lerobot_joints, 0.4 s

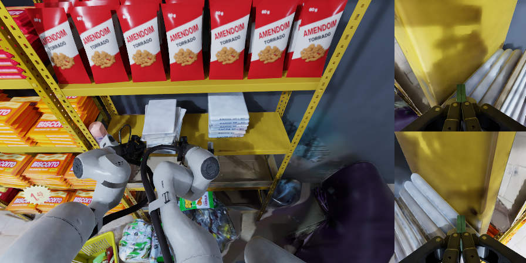R joints -37 -50 70 -139 90 154 60, 497 19 18, 73 33 -60, -65 6 -76, 0. L joints 0 -28 -13 -149 -75 158 -24, 523 175 19, 67 -44 -59, 64 -5 76, 1. Camera -62 -47 752, 66 -3 -75, -8 -100 -3
{"right_j1.pos": -36.6, "right_j2.pos": -50.0, "right_j3.pos": 70.0, "right_j4.pos": -138.9, "right_j5.pos": 89.7, "right_j6.pos": 154.3, "right_j7.pos": 60.4, "right_grip.pos": 0, "left_j1.pos": 0.0, "left_j2.pos": -28.1, "left_j3.pos": -13.0, "left_j4.pos": -148.5, "left_j5.pos": -74.7, "left_j6.pos": 158.3, "left_j7.pos": -24.1, "left_grip.pos": 1}

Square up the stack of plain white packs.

{"right_j1.pos": -32.6, "right_j2.pos": -52.1, "right_j3.pos": 69.2, "right_j4.pos": -140.0, "right_j5.pos": 88.7, "right_j6.pos": 154.0, "right_j7.pos": 64.0, "right_grip.pos": 0, "left_j1.pos": -0.6, "left_j2.pos": -33.7, "left_j3.pos": -12.8, "left_j4.pos": -152.8, "left_j5.pos": -74.1, "left_j6.pos": 155.8, "left_j7.pos": -25.7, "left_grip.pos": 0}
